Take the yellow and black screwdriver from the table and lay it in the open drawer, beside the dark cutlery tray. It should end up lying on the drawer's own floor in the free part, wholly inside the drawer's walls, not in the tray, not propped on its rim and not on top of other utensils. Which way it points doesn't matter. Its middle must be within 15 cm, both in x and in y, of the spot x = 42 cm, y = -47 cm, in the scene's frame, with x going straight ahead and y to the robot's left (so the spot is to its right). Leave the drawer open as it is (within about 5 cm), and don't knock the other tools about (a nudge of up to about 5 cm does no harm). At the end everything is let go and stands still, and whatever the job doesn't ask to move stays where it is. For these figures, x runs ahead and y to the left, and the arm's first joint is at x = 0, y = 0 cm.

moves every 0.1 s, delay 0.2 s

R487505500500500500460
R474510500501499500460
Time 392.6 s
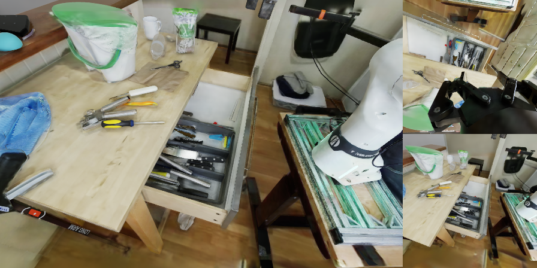C549 R529531357489599488508489401088e655471344

R452519499501499500460
R434526499502498499466
R419531498502497499475
R410532498502497498484
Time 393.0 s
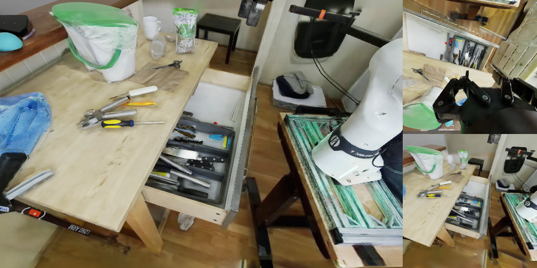C549 R521535357488599490508491401058e647469345

R406534498502496498493
R404534499502496498500
R405535499503495499500
R405536499503495499500
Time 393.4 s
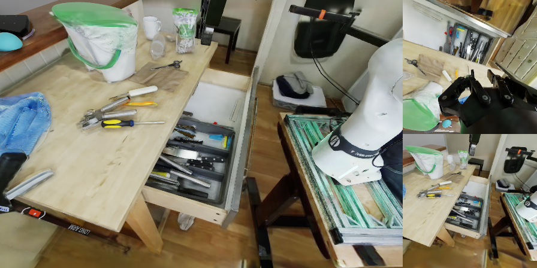C549 R498546356489599493510494401042e625467345

R407539499502495499500
R408542498502496500500
R410547498502496500500
R412551498502496500500
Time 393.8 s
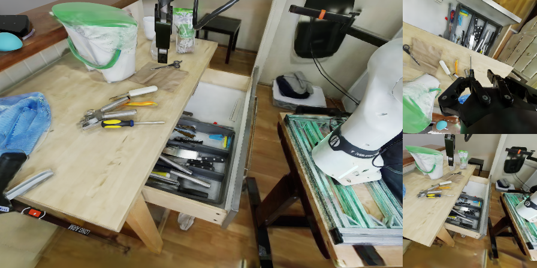C549 R475558356490599496513498401042e600471343

R420554497501496500500
R426556498501497500500
R440554498
R450550499
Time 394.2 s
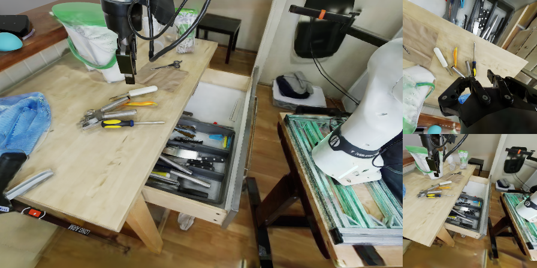C549 R455574356491600499515500401042e579482342

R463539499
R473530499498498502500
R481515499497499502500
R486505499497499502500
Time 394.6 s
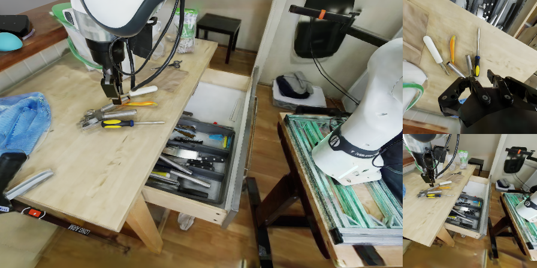C549 R445589355492600501516502401042e567492341

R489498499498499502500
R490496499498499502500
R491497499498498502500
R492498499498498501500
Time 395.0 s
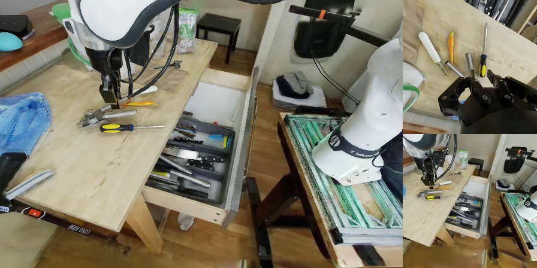C549 R444591355491600500516502401042e565494342

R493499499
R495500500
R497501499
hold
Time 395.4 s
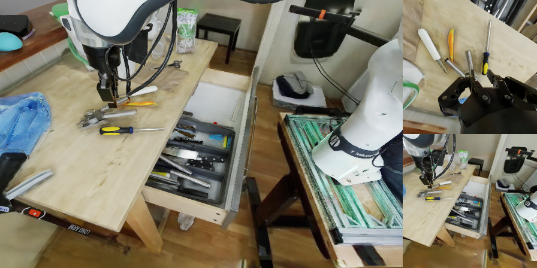C549 R442590355490599499517500401042e565495342

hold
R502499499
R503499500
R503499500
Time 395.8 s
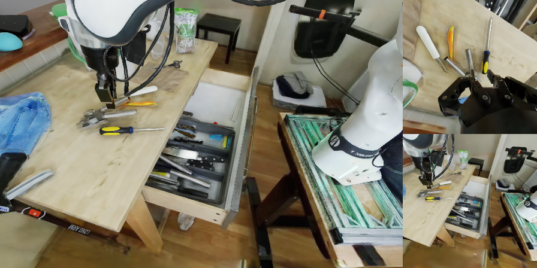C549 R441591355489599498518500402042e564495342

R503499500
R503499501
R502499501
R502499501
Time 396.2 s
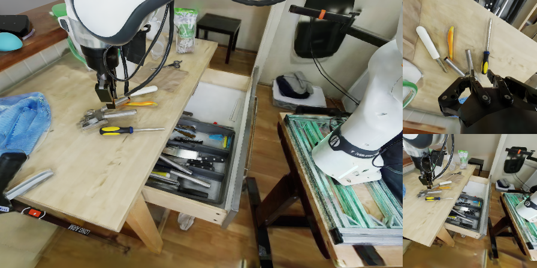C549 R441591355490599498518500402042e564495342

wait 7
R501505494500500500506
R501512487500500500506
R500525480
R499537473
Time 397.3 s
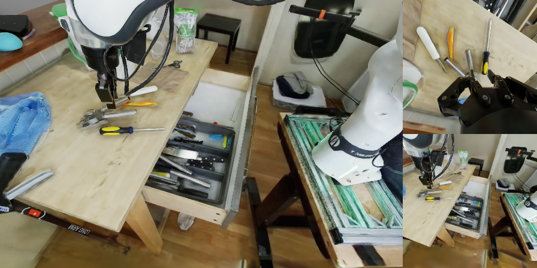C549 R442591355490600498518500402046e564496342

R496545476
R493549481
R492545488501502503500
R491540494501502503500
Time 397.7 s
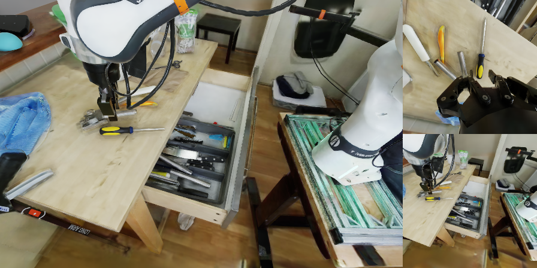C549 R443600348493600497520499402048e562498340

R492530496500502503500
R492523497500502503500
R492517497500502503500
R492514497500502503500
